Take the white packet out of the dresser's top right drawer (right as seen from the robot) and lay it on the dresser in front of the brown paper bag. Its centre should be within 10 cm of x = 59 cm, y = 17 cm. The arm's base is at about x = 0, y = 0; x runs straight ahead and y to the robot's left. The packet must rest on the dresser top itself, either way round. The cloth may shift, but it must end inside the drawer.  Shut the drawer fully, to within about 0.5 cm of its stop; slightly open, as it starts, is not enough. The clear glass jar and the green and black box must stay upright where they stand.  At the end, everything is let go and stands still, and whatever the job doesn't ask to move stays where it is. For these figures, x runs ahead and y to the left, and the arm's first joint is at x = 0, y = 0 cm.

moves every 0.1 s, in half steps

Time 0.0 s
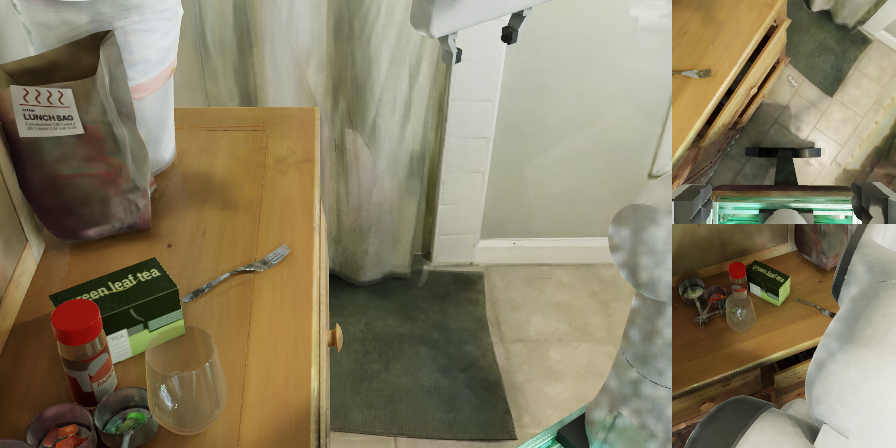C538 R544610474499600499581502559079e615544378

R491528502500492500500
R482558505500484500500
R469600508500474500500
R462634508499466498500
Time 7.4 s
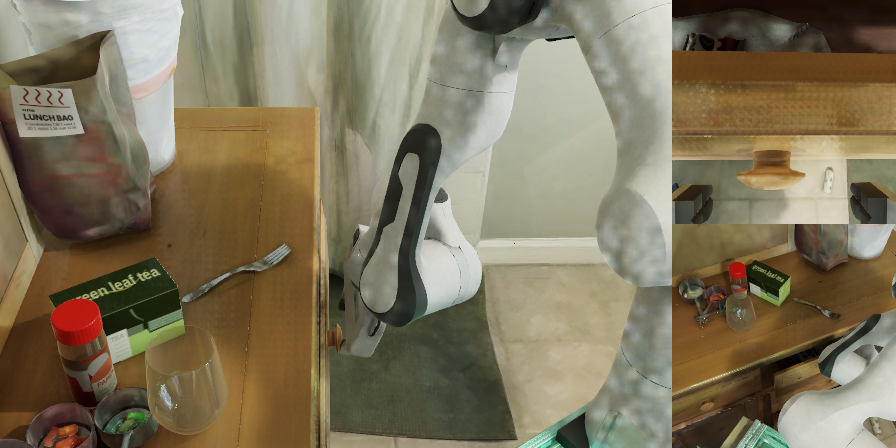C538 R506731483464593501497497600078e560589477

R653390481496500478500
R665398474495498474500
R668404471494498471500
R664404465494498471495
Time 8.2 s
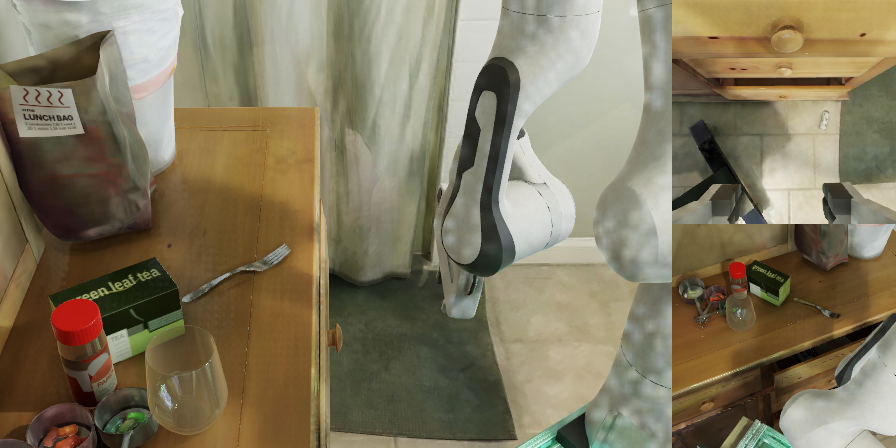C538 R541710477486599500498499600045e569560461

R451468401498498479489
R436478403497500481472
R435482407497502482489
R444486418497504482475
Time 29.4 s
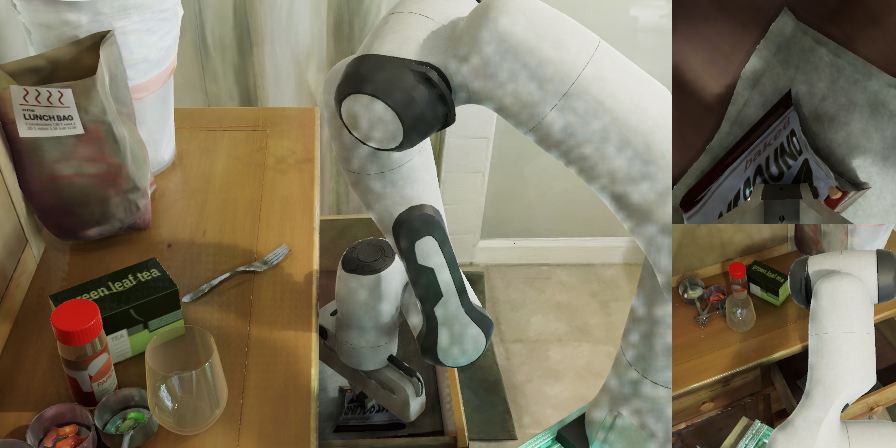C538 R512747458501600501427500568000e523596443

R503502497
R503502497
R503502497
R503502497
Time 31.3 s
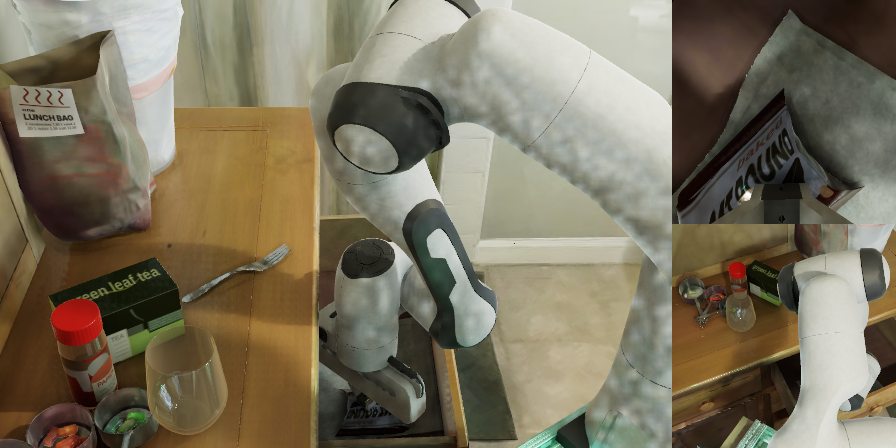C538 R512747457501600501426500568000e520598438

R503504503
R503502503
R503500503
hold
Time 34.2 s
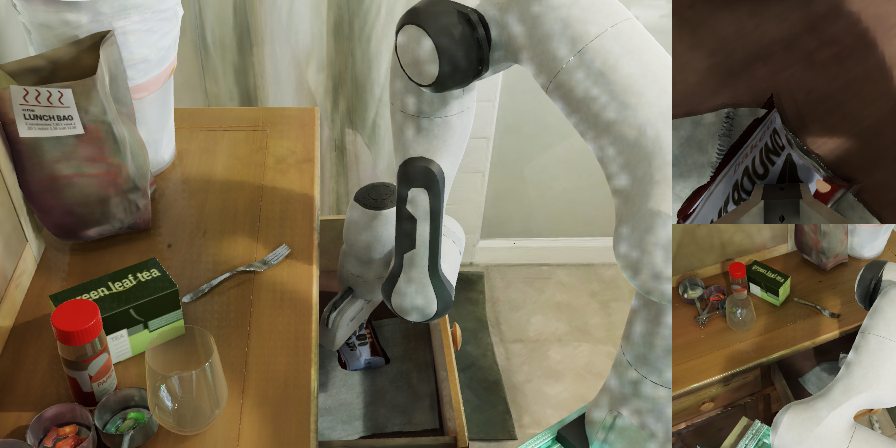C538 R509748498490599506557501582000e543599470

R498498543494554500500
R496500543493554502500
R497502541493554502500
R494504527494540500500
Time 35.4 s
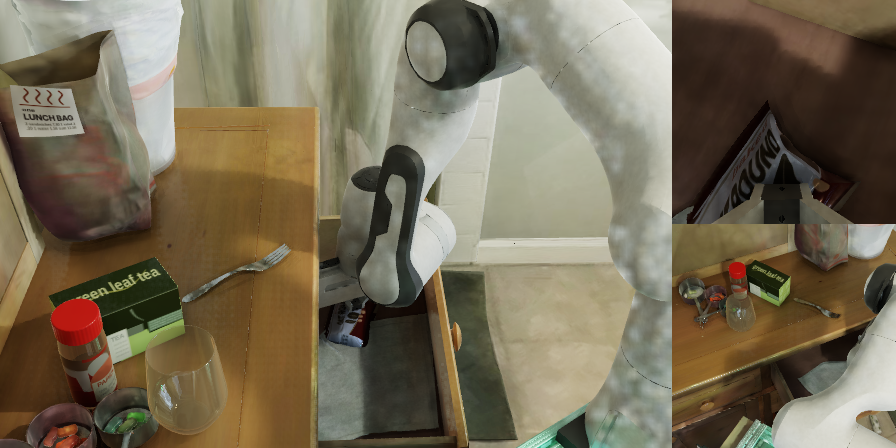C538 R509748511490599508591505541000e547602473

R500508515494522500500
R500508508494516500500
R499508502494510500500
R501508498494506500500
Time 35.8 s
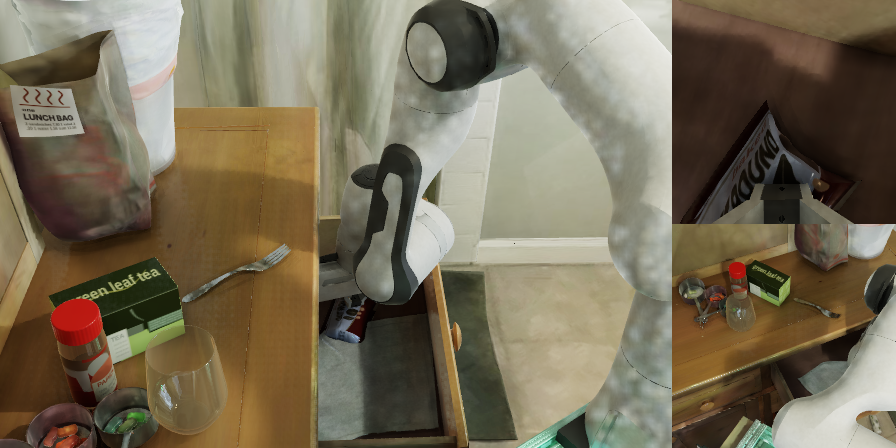C538 R509748513490599509593506535000e547602473

R501508496494504498500
R500500500500500500500
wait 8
R500502500
R501502502501488498500
R505502504499478496500
R507502506500466492500
R510504507499458489500
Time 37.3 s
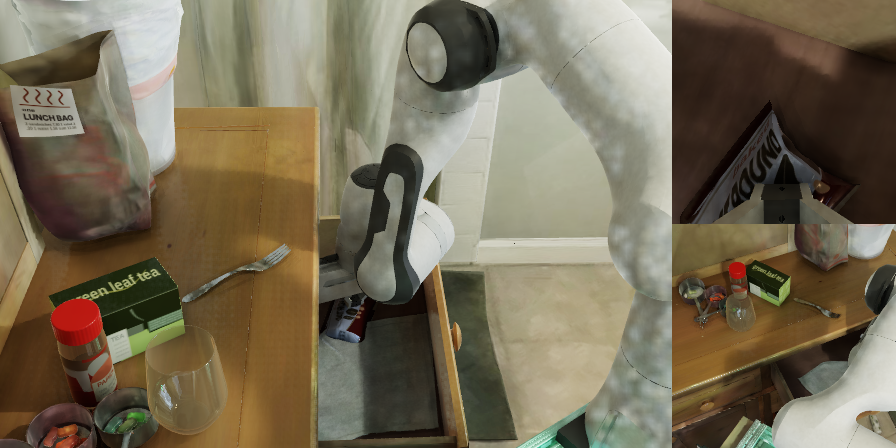C538 R509748513490599509590505543000e547602474

R514506510499456489500
R516506511497454489500
R518506511497454489500
R518506511497454487500
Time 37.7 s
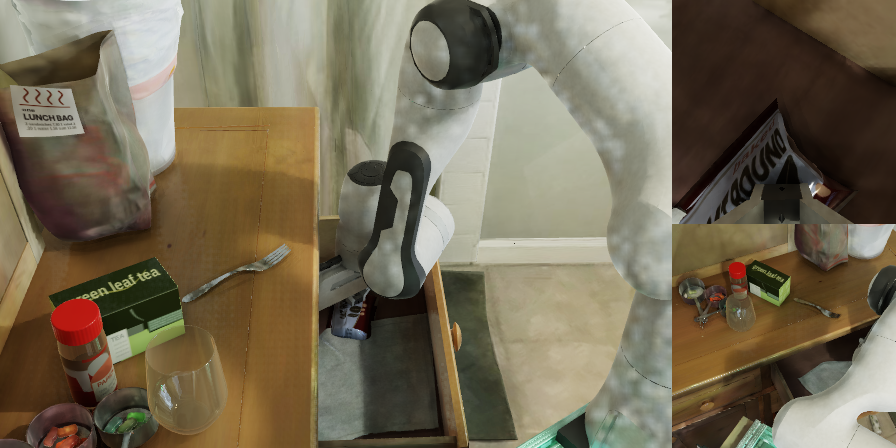C538 R510748515493599509579500561000e548602474

R513506506496466491500
R510506501496478493500
R509506498495486495500
R507508496495490496500
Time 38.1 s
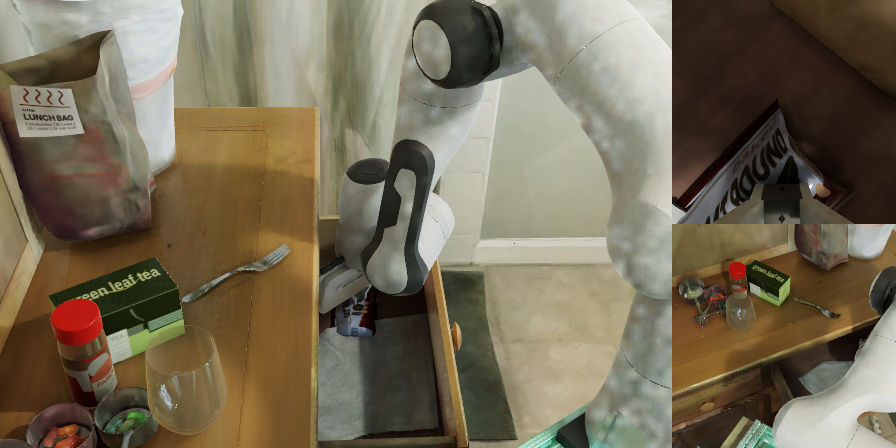C538 R510748516494599509573498568000e549602475

R500500500500500500500
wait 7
R501476498
R501450498
R499442481502484499500
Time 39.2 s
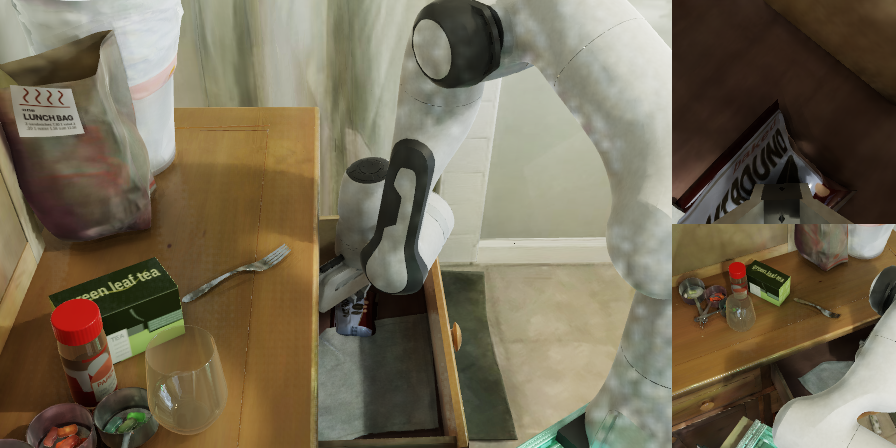C538 R510748516494599509573498568000e549602474

R498434462503468497500
R500442440506454493500
R502452428506448493500
R503460424507444491500
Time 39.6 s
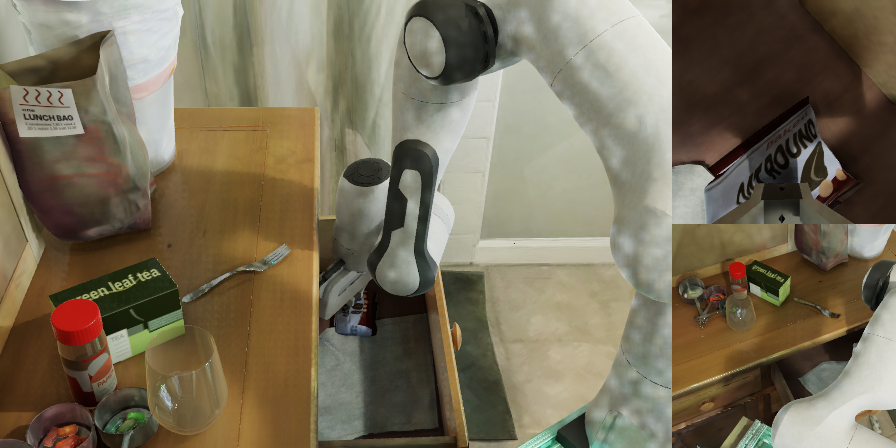C538 R508745510494599511559494581000e545598471

R505464424507442491500
R506466429508442492500
R505466431508442492500
R505466431508442492500
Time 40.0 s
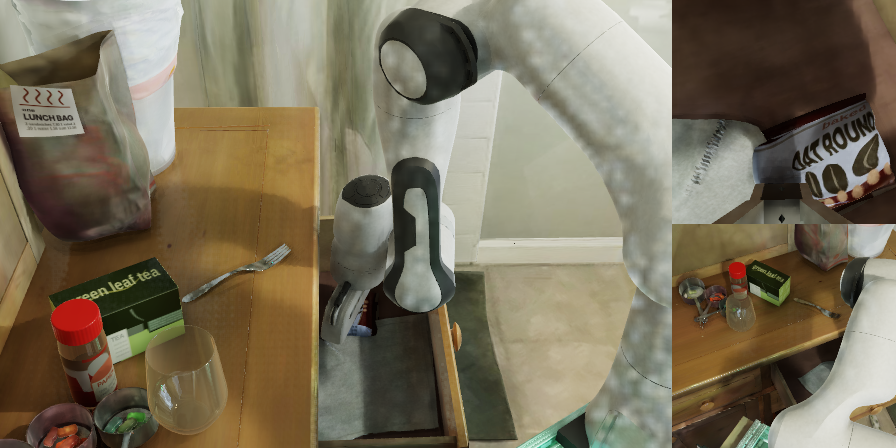C538 R508744501494599514534489593000e537598463

R503468430508442494500
R503478432508444494500
R505488433506444493500
R506510450506458493500
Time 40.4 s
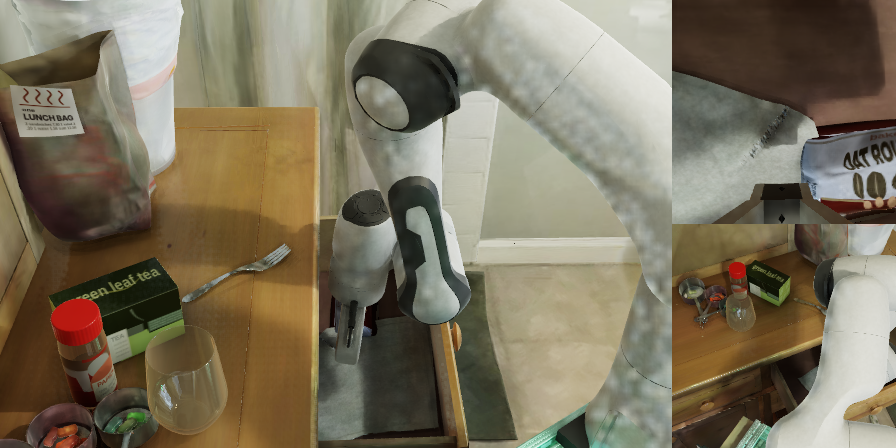C538 R507744492492598516508485598000e528598454

R509526467503472497500
R510536486501484498500
R507542498500492500500
R502528507
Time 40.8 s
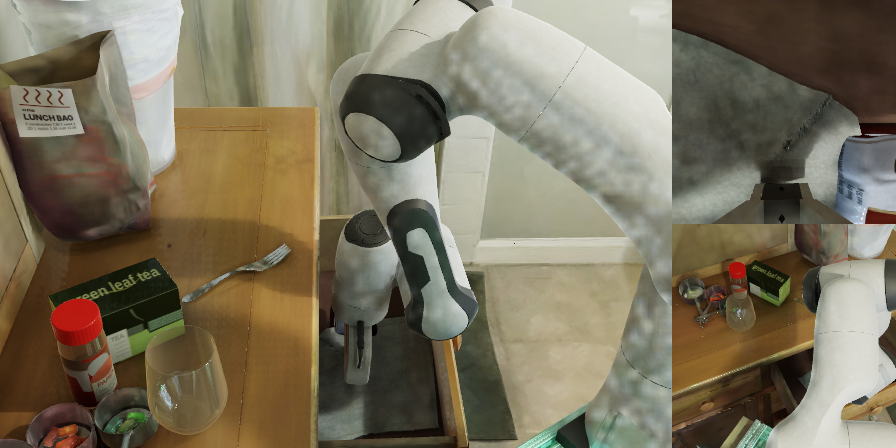C538 R508749487493599515500485599000e525603450

R497514510
R495502509
R493496509
R495496509
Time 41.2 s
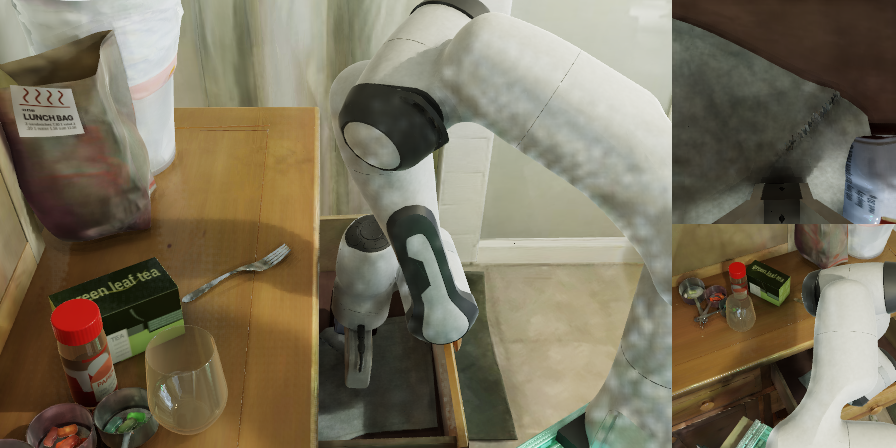C538 R508751488493599516500484599000e524606450

R496496507
R499496504
hold
R499496498
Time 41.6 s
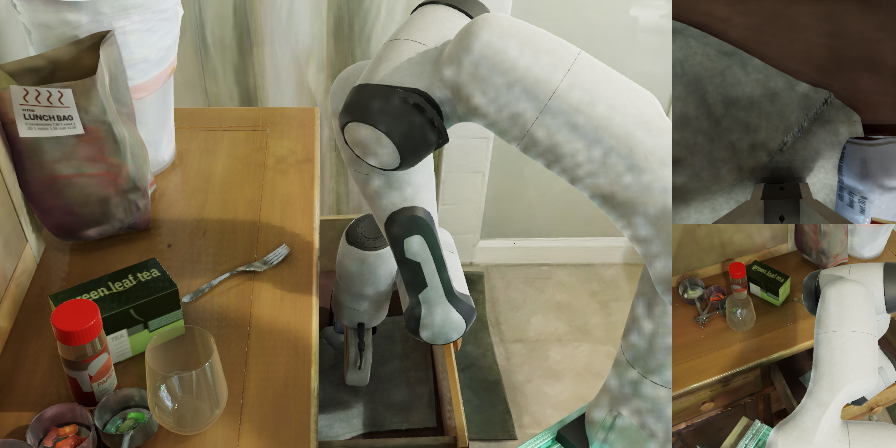C538 R508751489492598517499483599000e524606450

R499496496
R499496496
R499496496
R499496496
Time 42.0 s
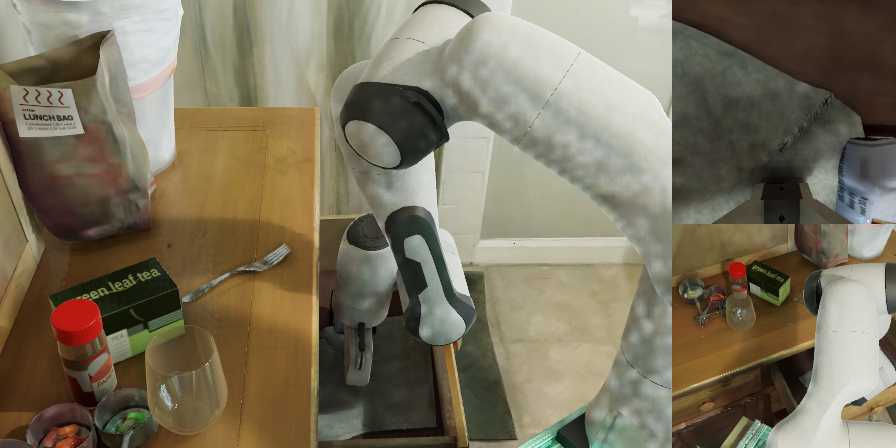C538 R508751489492598516499484599000e525606451

R499496496
R499496496
R501496496
R501496498
R502496499
R502496499
R502496499
R502496499
R502496501
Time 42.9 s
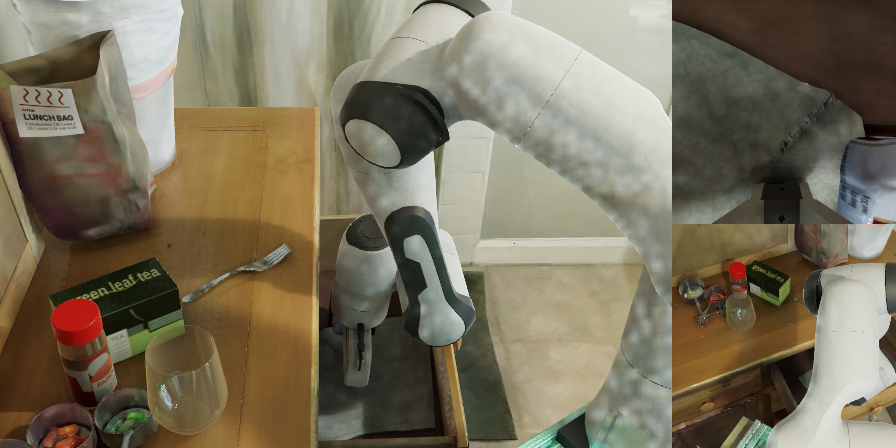C538 R507751488491598516499484599000e525606451

R502496501
hold
hold
hold
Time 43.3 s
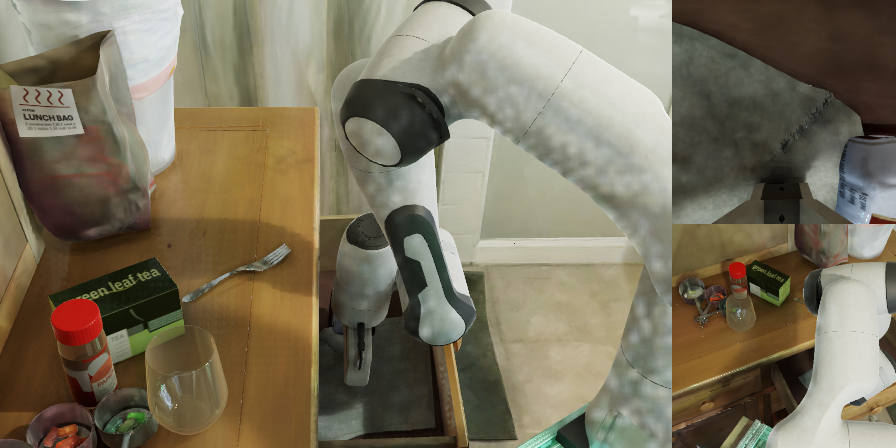C538 R508750488492598516499484599000e525605451

hold
hold
hold
R500502521
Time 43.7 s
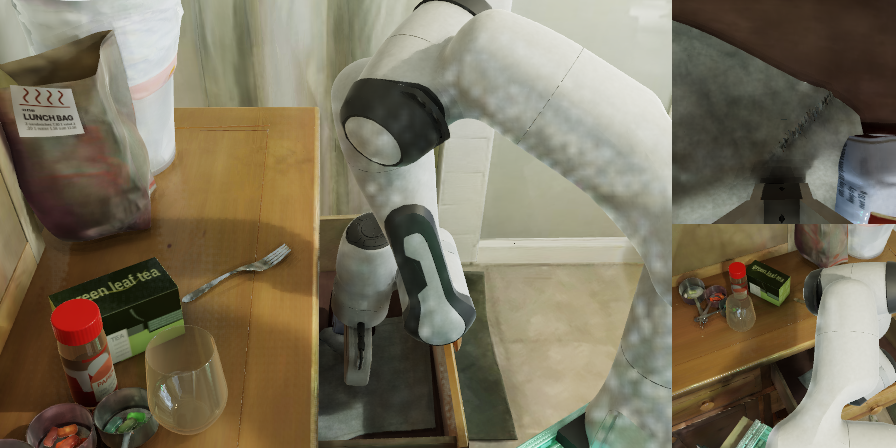C538 R508750489492598516499484599000e525605451

R501502540
R501502556502498499500
R497504568
R494506571
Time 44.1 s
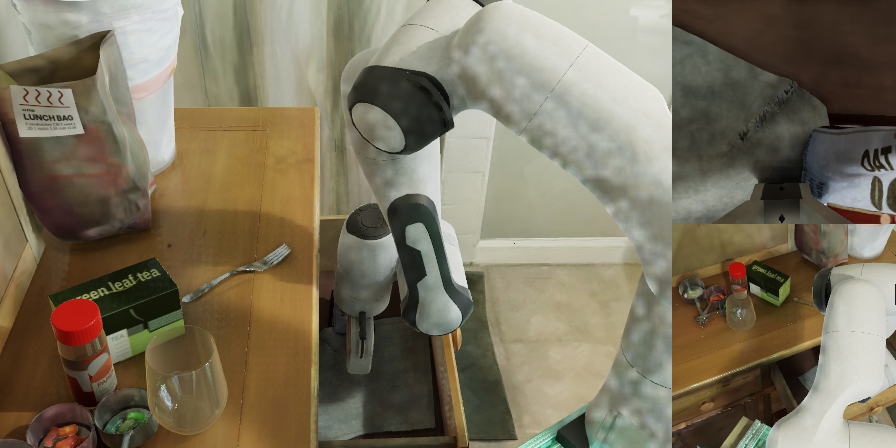C538 R509750495494598517500483599000e528604456

R491508570
R490510566
R489510559
R491510547500496500500
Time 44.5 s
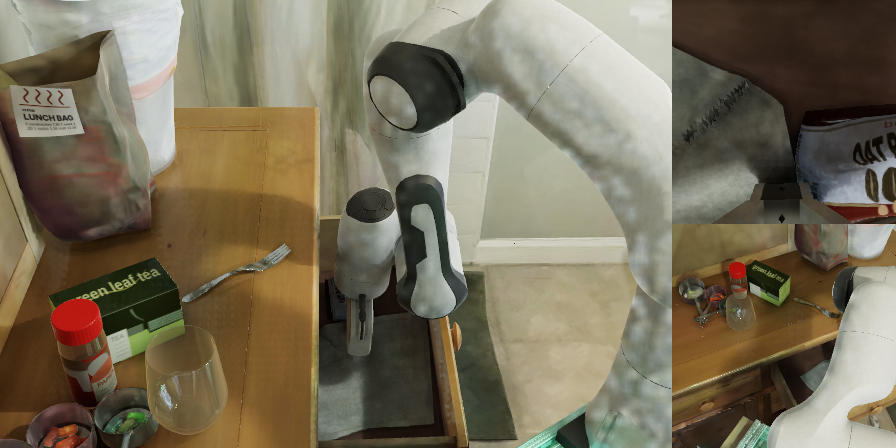C538 R509750505494598517500483599000e535604463

R492510537
R491510531
R492508529
R494508529
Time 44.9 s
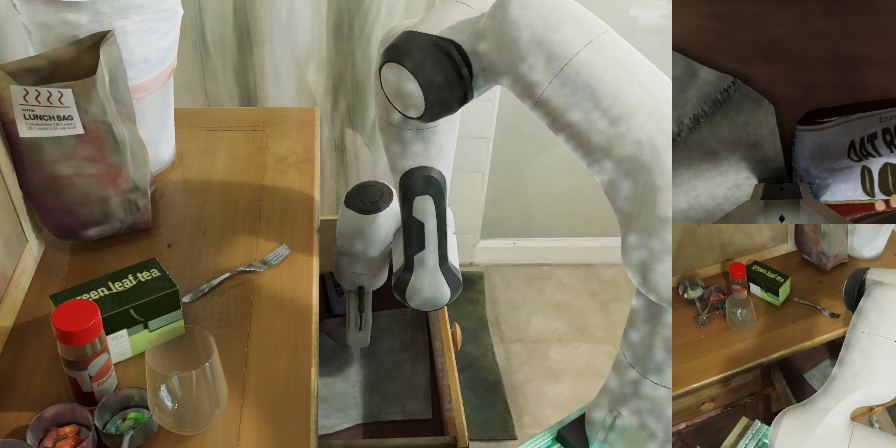C538 R509750509495598517500483599000e538604467

R495508532
R498506529501496498500
R501502525
R503498526503496497500
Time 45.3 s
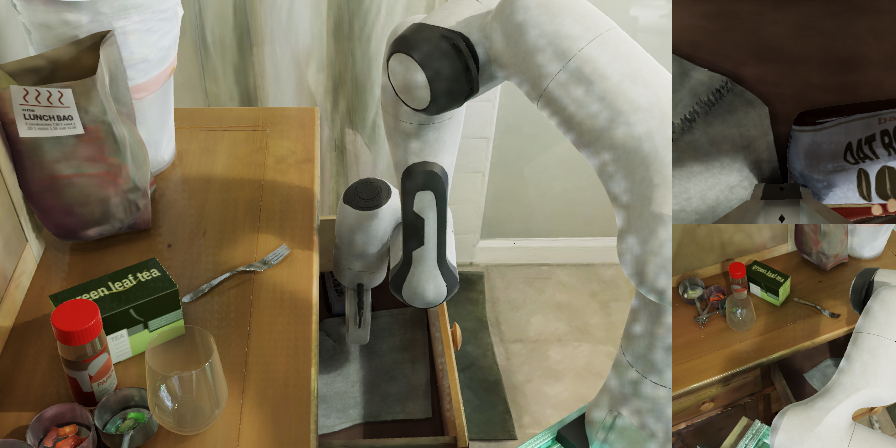C538 R509750510495599515499484599000e541604469

R507494527504496495500
R506488529505498495500
R506480529509498498500
R506474531513498499514
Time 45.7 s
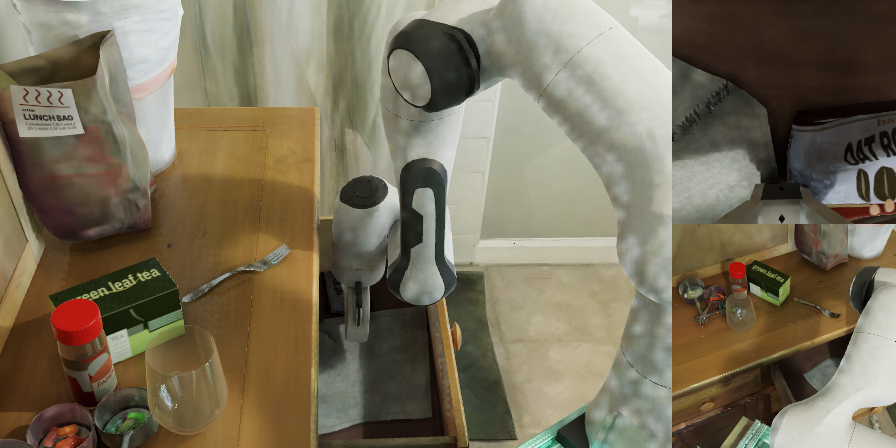C538 R509749510496599516498484599000e540603468

R508468531517498499506
R507462533523500500507
R508458538529502502500
R506458537535504502510
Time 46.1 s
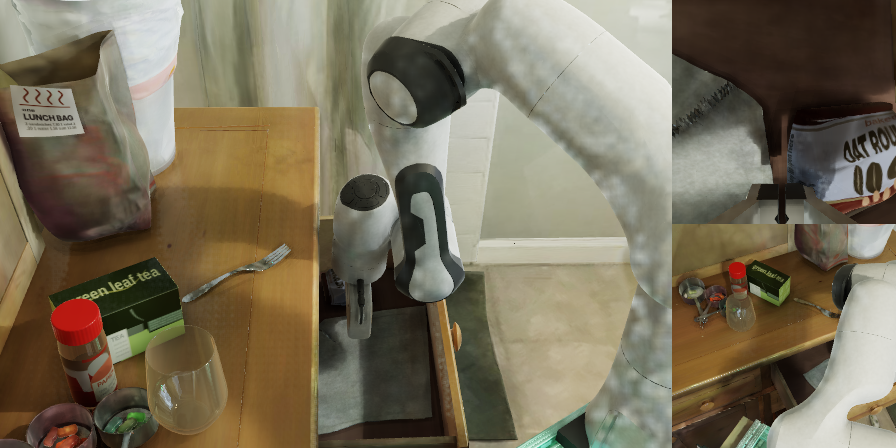C538 R509744511497597524497476597004e532602460

R504460537537504502510
R502468538543504504522
R501478540545502504517
R503486540538500505514
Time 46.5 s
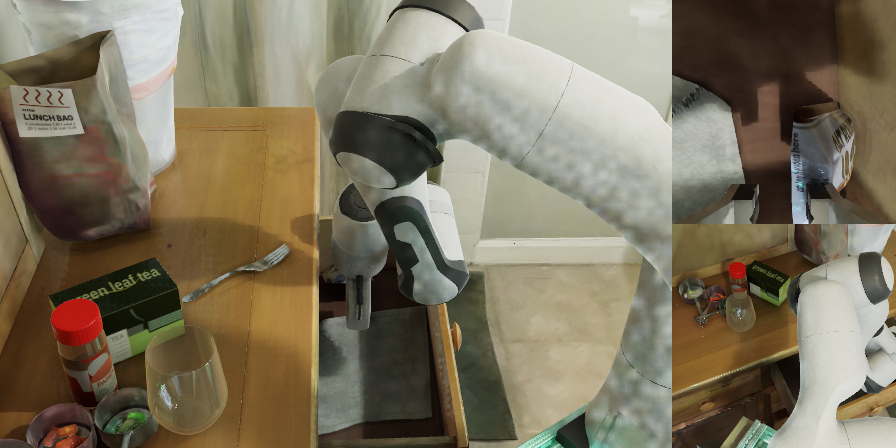C538 R509737514498591542499458591026e520605441

R501494542530498504505
R499496539522498504506
R499494541515498504500
R498492543511498505500e498532499
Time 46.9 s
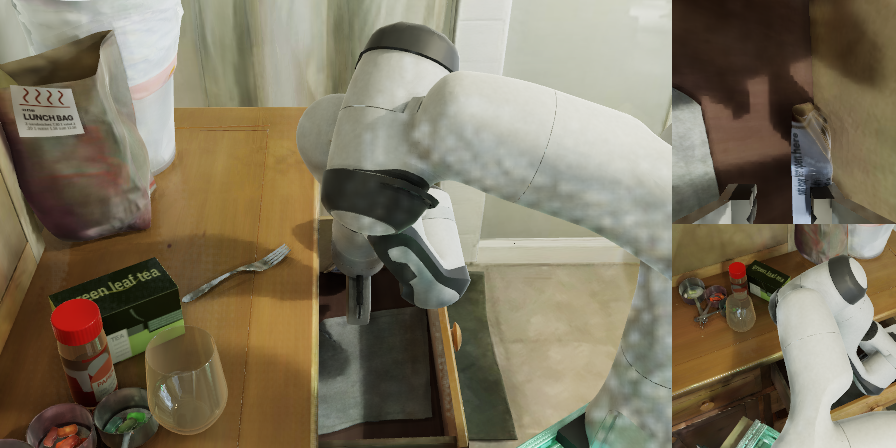C538 R510735518498586551500449586029e516610433

R498494545509498505500
R499498548511498505500
R498500549512496503500
R498504551514496502500
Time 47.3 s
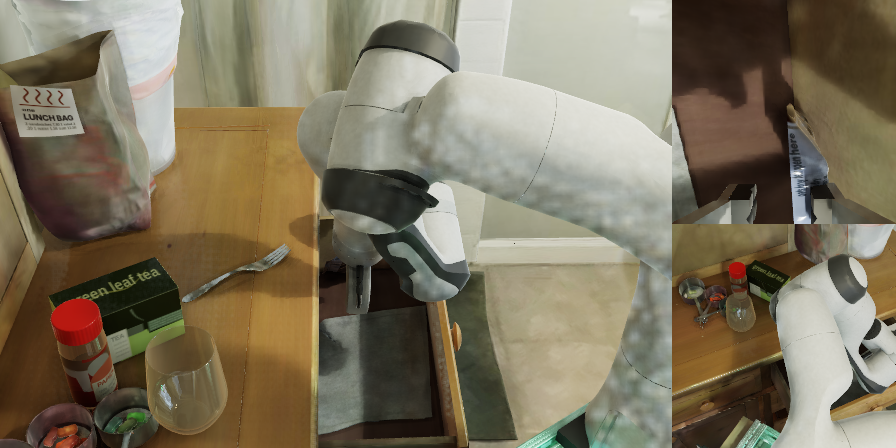C538 R510732522497584554502446584029e516610433

R496510551516494501500
R495516546516494501500
R492522541516492501500e494570490
R489528530513492499500
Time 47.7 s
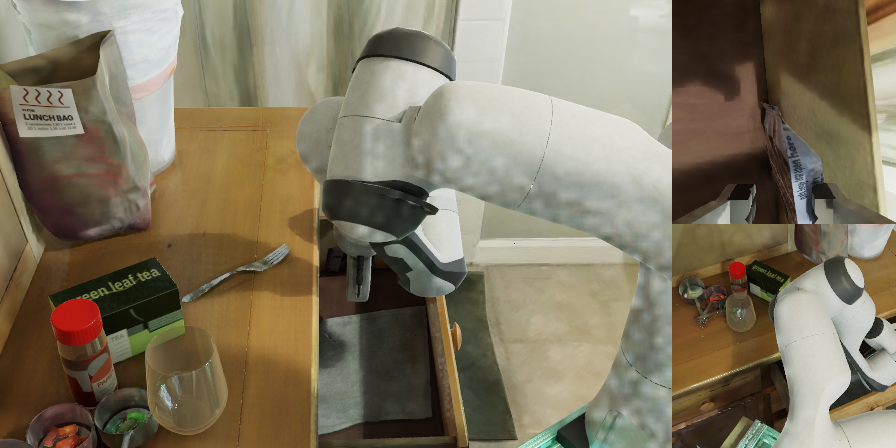C538 R510729528498581559504441581030e515612432

R490530520508490500500
R490532512504490499500
R491534510504490499500
R492534508502490501500
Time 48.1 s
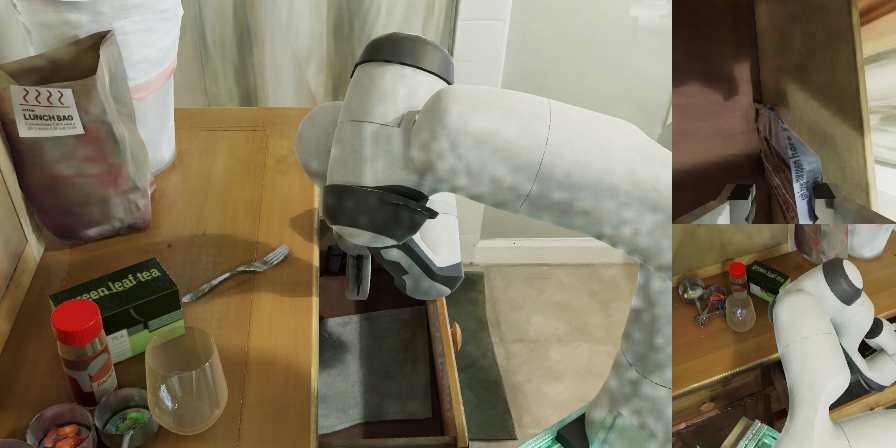C538 R510729529498580560503440580030e515613432

R492534508502492501500
R492534508502492501500
R492534508502492501500
R494522507502492499500
R496512505503492497500
R501502504504492495500
R502494501502492492500
R502494501502492494500
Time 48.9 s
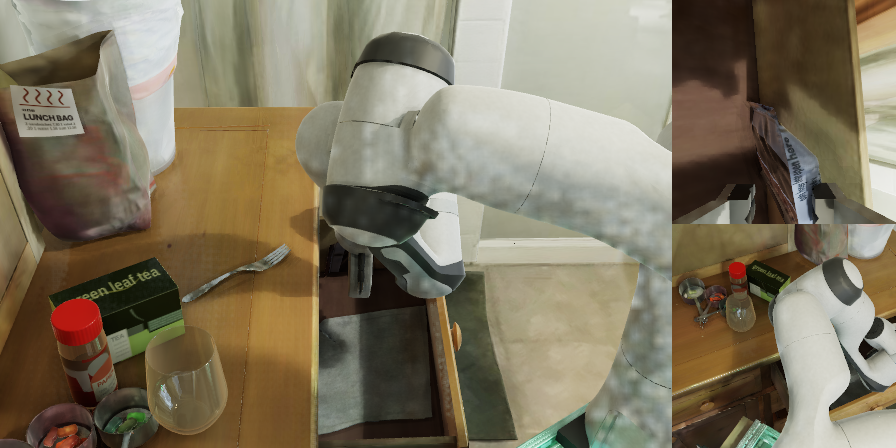C538 R511728529498579561502439579030e515613432

R497496497502492494500
R493498496501492496500
R491498495501492496500
R489500495501492496500
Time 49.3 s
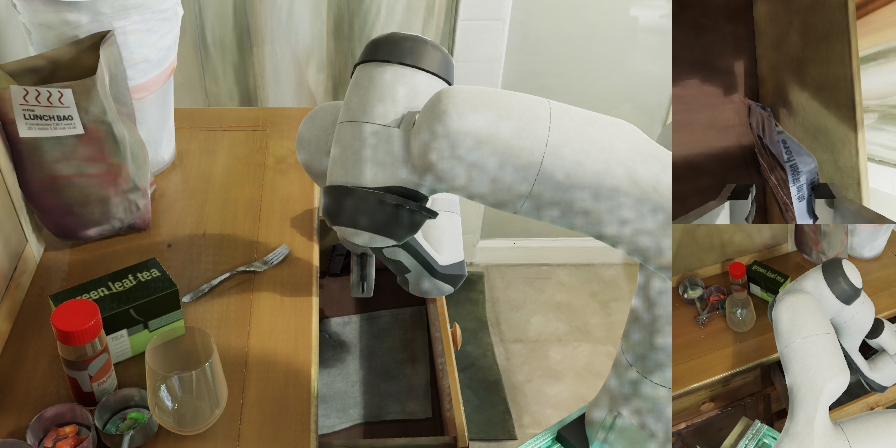C538 R512728529499579561501439579030e515613432

R488500497501492498500
R490500497501494498500
R494500500
R496502501
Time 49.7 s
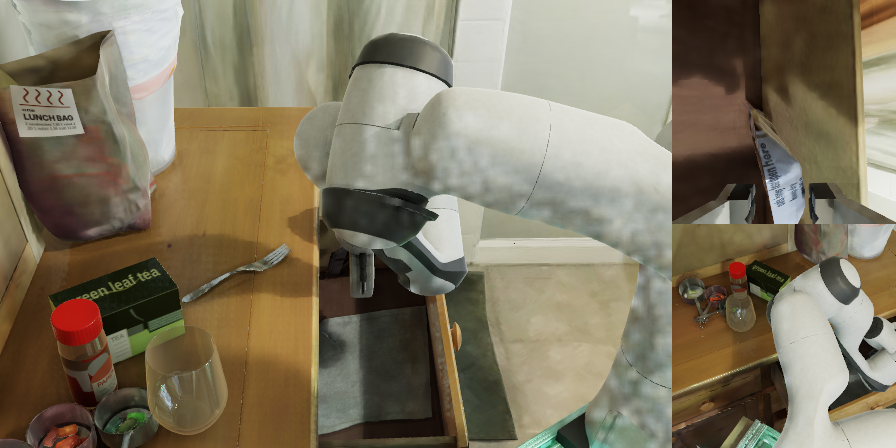C538 R511727529499579561498439579030e515613431

R498502501
R498504501
R498504501
R498504501
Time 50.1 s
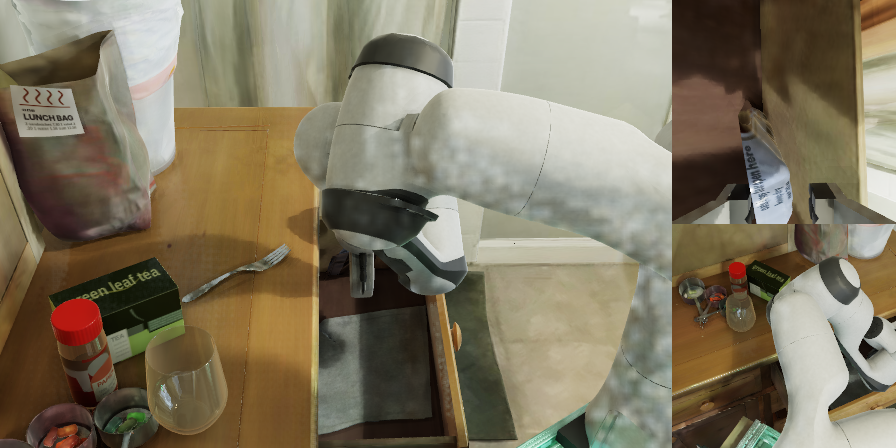C538 R511727529499579561498439579030e515613431

R497502503
R497502503
R497502503
R497502503
